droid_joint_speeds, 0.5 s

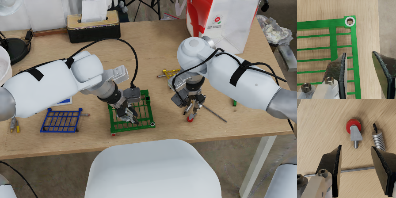R joints 30 50 -61 81 -8 -11 -87, 569 -226 82, 11 -10 -99, 86 51 5, 29. L joints -51 -67 96 -79 -73 26 46, 538 -24 96, 1 -46 -89, -100 -2 0, 26. Camera -122 22 1037, 62 -8 -78, -13 -99 0

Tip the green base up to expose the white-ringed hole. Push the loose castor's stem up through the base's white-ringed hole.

[0.09, 0.08, -0.14, -0.07, 0.05, 0.06, 0.00, 0.70, -0.05, -0.04, 0.09, 0.00, -0.08, -0.05, -0.02, 0.74]
